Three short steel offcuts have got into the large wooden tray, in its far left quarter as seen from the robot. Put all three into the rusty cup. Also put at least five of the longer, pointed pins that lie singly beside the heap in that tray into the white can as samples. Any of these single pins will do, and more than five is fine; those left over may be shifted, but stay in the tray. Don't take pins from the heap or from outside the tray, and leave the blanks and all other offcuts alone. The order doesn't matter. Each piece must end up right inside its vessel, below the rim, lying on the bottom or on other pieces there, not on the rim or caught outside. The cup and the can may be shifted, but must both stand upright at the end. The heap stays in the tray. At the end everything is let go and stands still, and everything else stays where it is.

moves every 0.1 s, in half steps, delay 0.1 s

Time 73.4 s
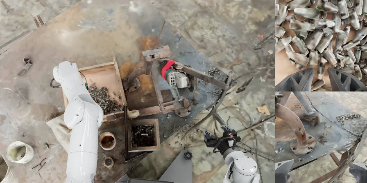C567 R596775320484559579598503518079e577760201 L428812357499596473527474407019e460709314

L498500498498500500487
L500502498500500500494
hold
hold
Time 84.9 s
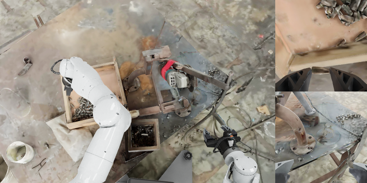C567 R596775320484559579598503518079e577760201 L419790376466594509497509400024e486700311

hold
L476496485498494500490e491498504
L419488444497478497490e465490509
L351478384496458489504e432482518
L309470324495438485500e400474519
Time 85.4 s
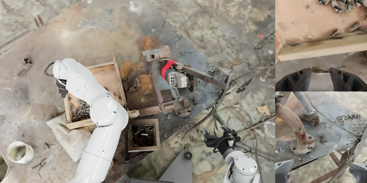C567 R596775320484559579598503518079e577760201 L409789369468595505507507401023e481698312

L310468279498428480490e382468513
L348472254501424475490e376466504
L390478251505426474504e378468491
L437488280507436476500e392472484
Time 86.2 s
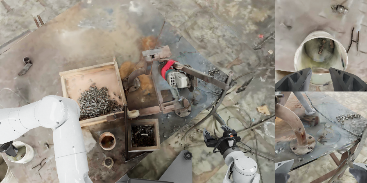C567 R596775320484559579598503518079e577760201 L369782294498600492577496436023e444689312

L500500502500500500490
hold
L502500502500500500504
hold
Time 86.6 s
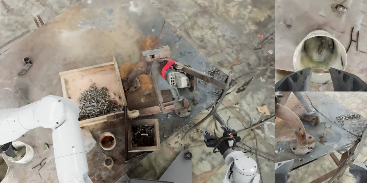C567 R596775320484559579598503518079e577760201 L369782294498600493577496436023e444689311

L500500502500500500490
hold
L500500500500500500504
L500532502e494520501
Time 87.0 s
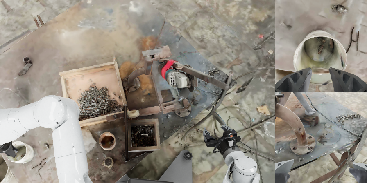C567 R596775320484559579598503518079e577760201 L369782294498600493577497436023e444690311

L498602500500502500490e484566499
L502656489e474602493
L508636478497498497504e478590490
L507568484e488546492
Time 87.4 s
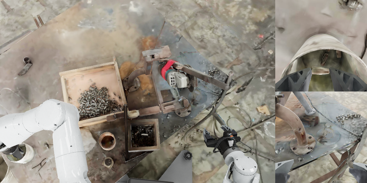C567 R596775320484559579598503518079e577760201 L369802294498600493577497436023e441700311

L499518494500500500490
hold
L500500498500500500504
hold
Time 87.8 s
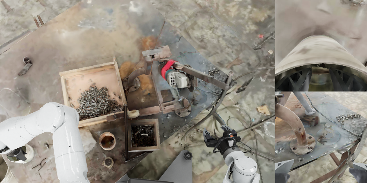C567 R596775320484559579598503518079e577760201 L370807293499600493577497436023e440705310

L500500498500500500490
L500500498500500500514
L500500498500500500508
L498468500
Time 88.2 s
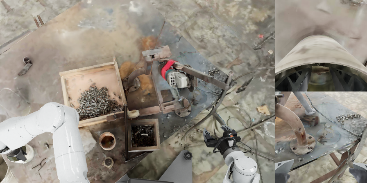C567 R596775320484559579598503518079e577760201 L370807293499600493577497436029e440704310

L499436504
L498408511
L501396512
L500434508e506438499
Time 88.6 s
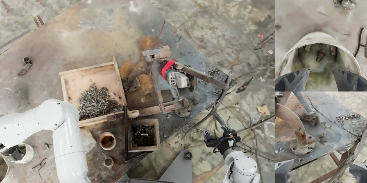C567 R596775320484559579598503518079e577760201 L370794293499600492577496436031e442698311

L499476506e499464496
L503500505
hold
hold
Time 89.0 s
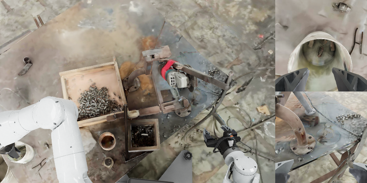C567 R596775320484559579598503518079e577760201 L370788294499600493577497436031e442691311

hold
L501478504500500500540
L501456504500500500540
L499442504500500500534
L498442502500500500515e502440489
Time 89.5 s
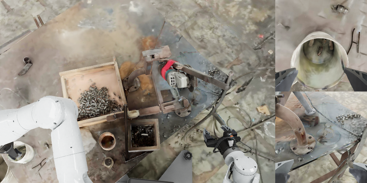C567 R596775320484559579598503518079e577760201 L370783294499600493577496436068e443688311

L498466502500500502505e500456490
L500488508
hold
hold
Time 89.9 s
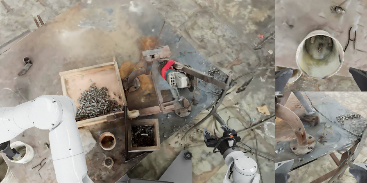C567 R596775320484559579598503518079e577760201 L370777294498600493577497436078e443681310

hold
hold
hold
hold
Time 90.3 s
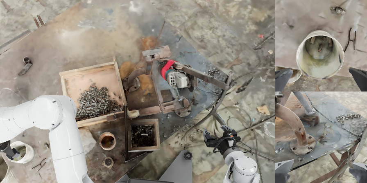C567 R596775320484559579598503518079e577760201 L370777294498600493577497436078e443681310

hold
hold
hold
hold
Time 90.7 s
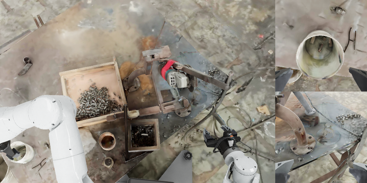C567 R596775320484559579598503518079e577760201 L370777294498600493577497436078e443681310

hold
hold
hold
hold
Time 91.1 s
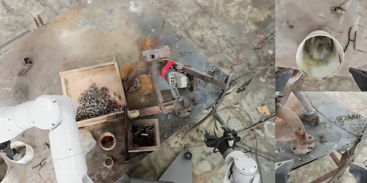C567 R596775320484559579598503518079e577760201 L370777294498600493577497436078e443681310

done
